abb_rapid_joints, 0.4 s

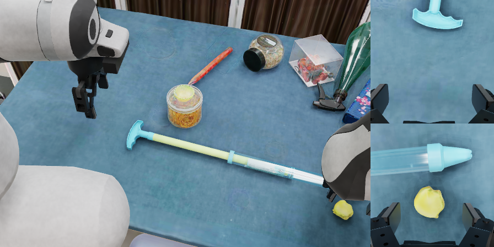R joints 9 -1 3 -167 0 167 -29, 332 -183 49, 0 0 -100, -8 -100 0, 64. L joints 17 -7 3 -159 1 151 54, 363 383 112, 0 0 -100, -98 -18 0, 85. Camera -111 8 722, 60 21 -77, 33 -94 0
T_ROB_R: MoveAbsJ [8.8,-0.6,3.0,-167.1,0.2,166.8,-29.4], vmax, fine, tool0;
T_ROB_R: g_MoveTo 64.1;
T_ROB_L: MoveAbsJ [17.2,-7.2,3.2,-158.7,1.0,151.4,54.0], vmax, fine, tool0;
T_ROB_L: g_MoveTo 84.9;

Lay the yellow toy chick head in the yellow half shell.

T_ROB_R: MoveAbsJ [9.2,5.0,2.5,-165.9,-1.7,170.9,-27.4], vmax, fine, tool0;
T_ROB_R: g_MoveTo 64.2;
T_ROB_L: g_MoveTo 85.0;
